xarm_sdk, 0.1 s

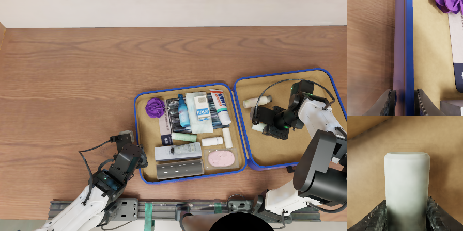R 280 -301 53, 3 20 -98, 95 -30 -3, 32. L 206 160 44, 64 -16 -75, 13 -94 31, 15. Camera 18 16 914, 34 2 -94, 1 -100 -2
right.set_servo_cartesian([280.3, -301.0, 52.8, -178.3, -11.4, 72.3])
right.set_gripper_position(289)
left.set_servo_cartesian([205.8, 159.8, 43.8, 157.8, -35.7, 21.3])
left.set_gripper_position(132)

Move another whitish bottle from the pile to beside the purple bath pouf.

right.set_servo_cartesian([296.2, -293.9, 112.6, -184.0, -11.9, 71.9])
right.set_gripper_position(223)
left.set_servo_cartesian([205.7, 159.8, 43.5, 157.7, -35.6, 21.4])
left.set_gripper_position(68)
